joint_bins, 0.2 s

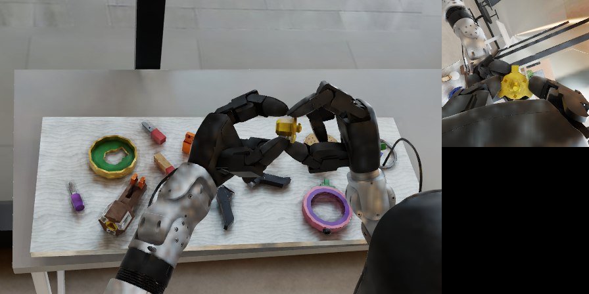R joints -25 -12 16 11 -10 -37 -14, 299 8 263, -6 100 0, 38 2 92, 34, tips -21 78 124, -20 120 116, -53 60 56. L joints -20 22 -18 -5 -61 13 -3, 305 16 258, -19 -80 56, 98 -15 11, 36, tips 3 61 128, 3 105 132, 42 40 58. Camera -135 202 780, 61 -16 -78, -8 -99 14

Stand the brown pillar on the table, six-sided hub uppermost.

128 128 128 128 128 128 128 0 128 128 128 128 128 128 128 128 128 128 128 128 128 127 129 128 0 127 133 127 127 123 127 128 128 128
